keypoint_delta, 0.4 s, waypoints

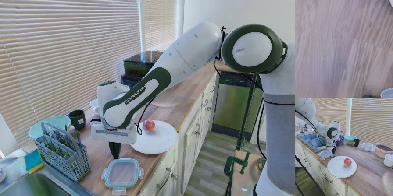R -170 554 518, -2 99 -12, 97 -1 -23, 0. Camera 813, -3 46 89, 100 5 0

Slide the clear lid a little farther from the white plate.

R498502504500500505500500505
